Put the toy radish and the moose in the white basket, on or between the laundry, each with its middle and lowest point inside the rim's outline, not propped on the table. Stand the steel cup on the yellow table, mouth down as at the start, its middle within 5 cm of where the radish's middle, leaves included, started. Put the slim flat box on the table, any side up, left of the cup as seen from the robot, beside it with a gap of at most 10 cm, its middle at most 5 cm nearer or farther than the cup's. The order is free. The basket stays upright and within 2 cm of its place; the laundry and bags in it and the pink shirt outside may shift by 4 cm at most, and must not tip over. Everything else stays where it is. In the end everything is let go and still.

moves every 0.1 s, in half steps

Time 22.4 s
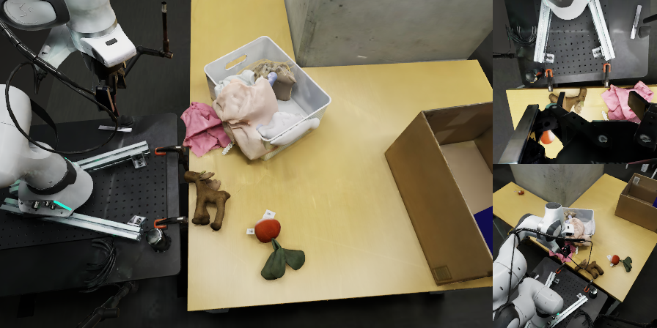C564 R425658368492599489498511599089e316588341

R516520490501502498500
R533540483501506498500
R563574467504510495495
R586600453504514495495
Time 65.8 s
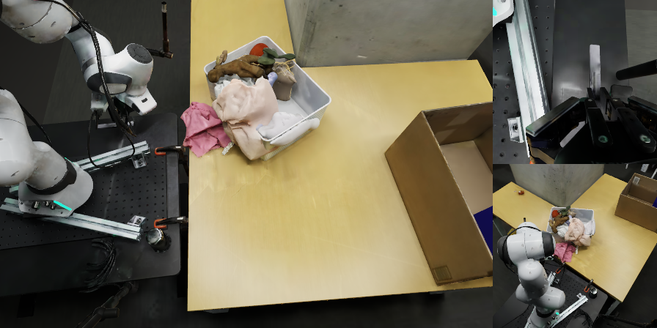C564 R391737405455589494486499599015e380578362

R547486464498496499490
R587474435500492500490
R615462412502490501490
R637454393502486501490
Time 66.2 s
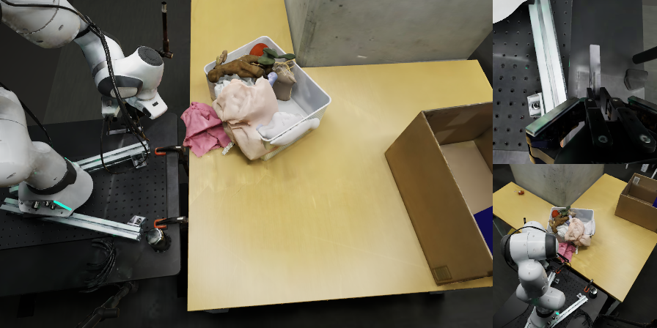C564 R404735397457590491482501598015e382578359

R643452383503484503490
R641460379503482503490
R637468378503482503490
R631486375503480503490
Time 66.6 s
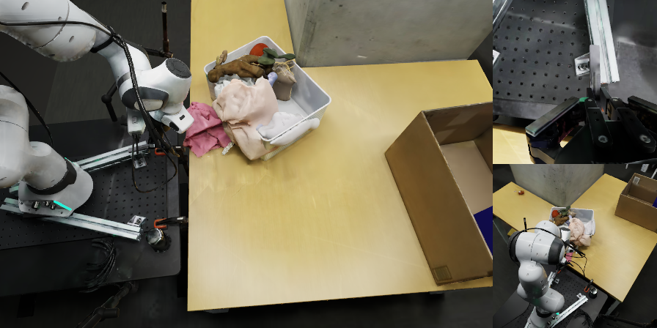C564 R426730378460591488475501597015e386578354

R628504376503480505490
R629522378502480507490
R632534381502480510490
R644536394502480510490
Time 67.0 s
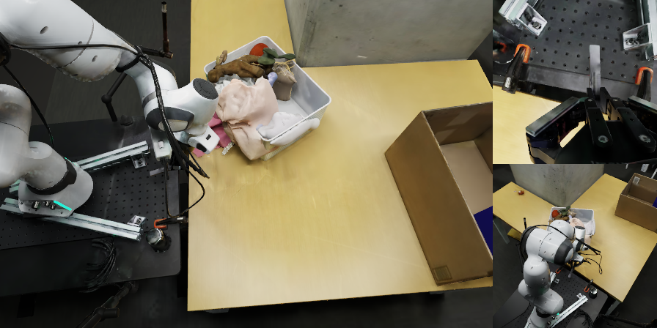C564 R446732359462591485467502594015e396581350

R653534405502480510490
R666528418502480510490
R673522428502480510490
R680516439502480510490
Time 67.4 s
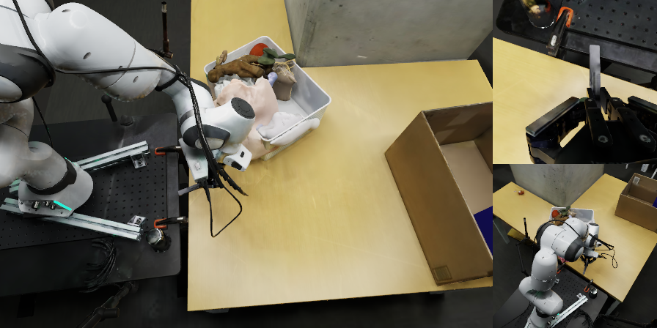C564 R470735346462591481459502591015e411590348

R684512442502480507490
R689510449502478507490
R689508452501478508490
R691512456502480510490
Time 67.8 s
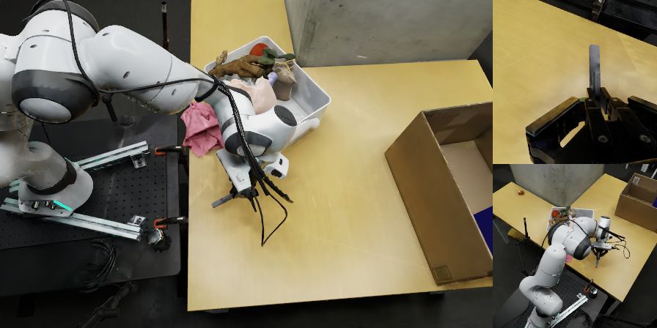C564 R497735338464590477451502587015e425604347

R693520460502480510490
R675546466503482508490
R654570472502486507490
R614586482503490505490
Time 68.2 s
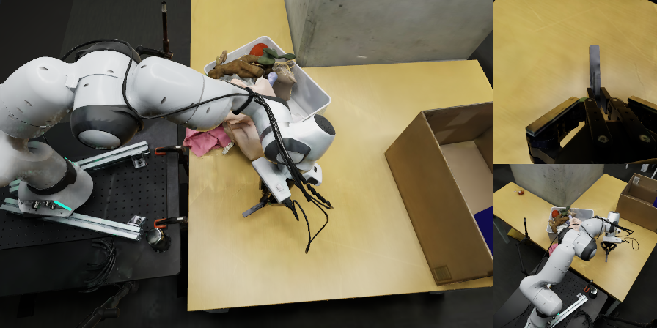C564 R519740332463589475446501584015e437624346

R583592490503492503490
R551576496503494503490
R531558501503494503490
R520528501505494504490
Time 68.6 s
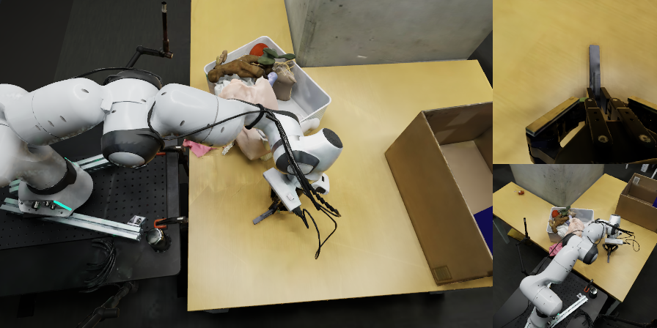C564 R526753331463589474446502584015e442641346

R514506502505494504490
R509504502505494504490
R505502504505494504490
R503504503505494504490
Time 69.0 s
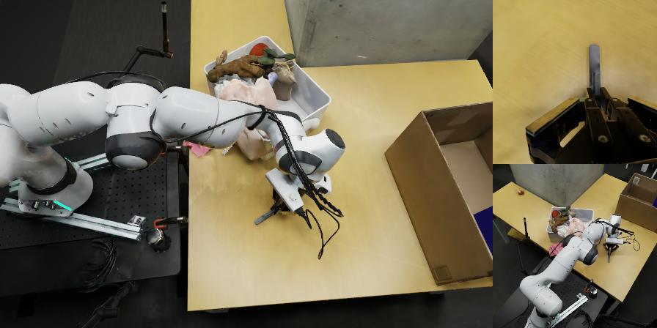C564 R527753331462589474445501583015e443644346

R502504504504496501490
R502504504504498501521
R499504504503498500521
R499504504503500500521
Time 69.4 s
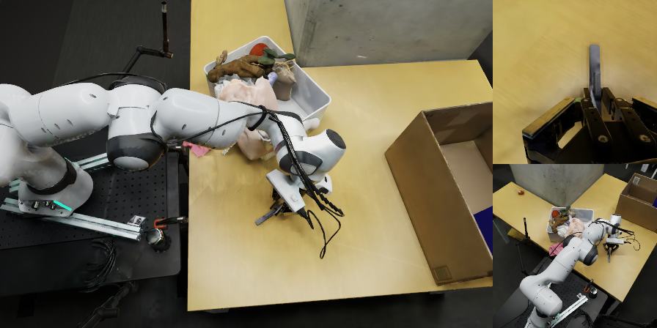C564 R527753331462589474443500582029e443645346

R499500504503502500512
R500498506
R500498506
R500496503
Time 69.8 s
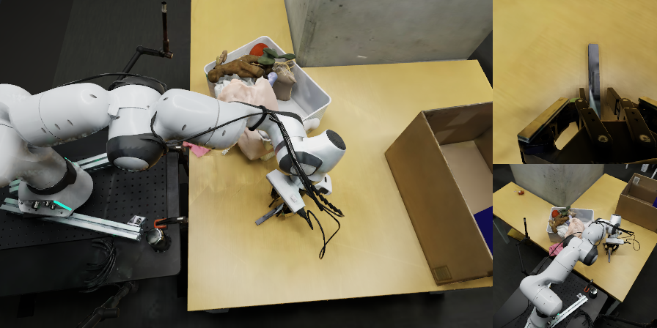C564 R527753331462589475443499582036e443645346

hold
hold
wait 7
R494472498
R490446496
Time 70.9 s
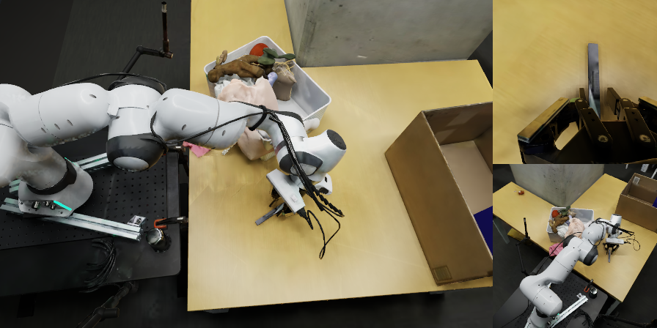C564 R528752331463589475444499583036e442644345

R459424486498506496500
R449432485500506497500
R416426478499512492500
R379438469500522487511
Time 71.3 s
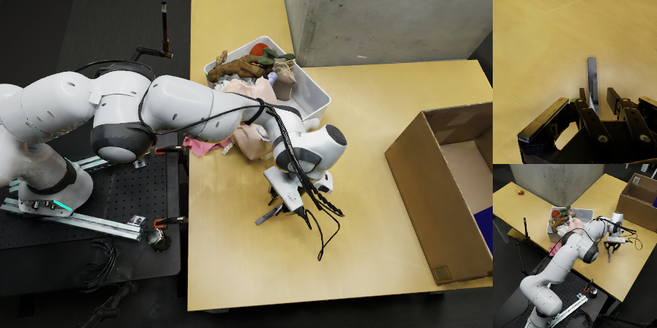C564 R525743328465591476446501584038e439631344

R383456476501520490511
R343462470502526489508
R319468468503530484507
R301466461503536479507
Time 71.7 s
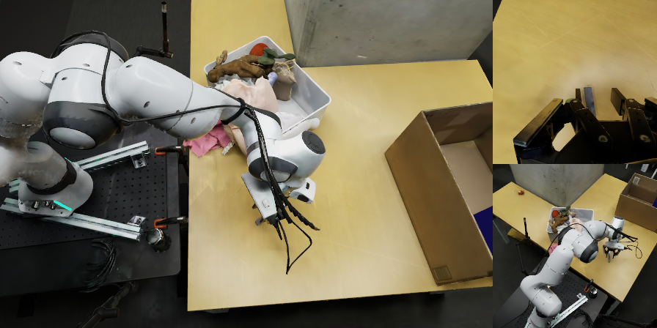C564 R511737322470593481458505591050e429611341

R284456459504538477513
R267456460507540480509
R261458465509540481514
R268458469508540478507
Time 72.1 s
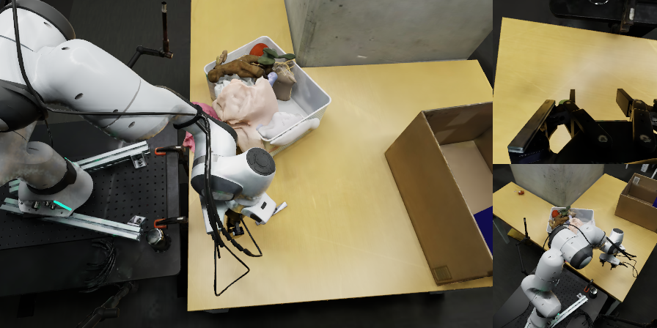C564 R484732312475596489478505597065e411591337

R286452469507540477513
R298448471508540475506
R320450476508538478511
R340454481507534480505
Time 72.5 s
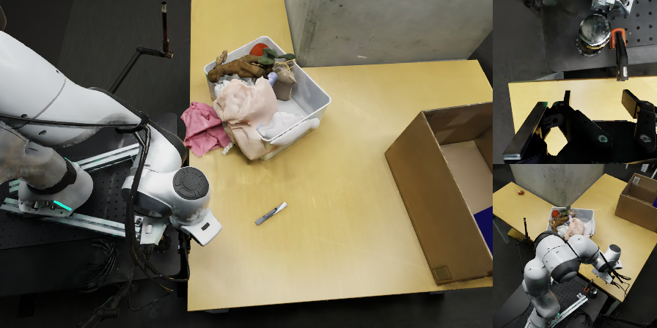C564 R456726304482598497499502600077e389579335

R377462489506526481506
R408470497505518485500
R445480505502508489500
R472488508502502491500
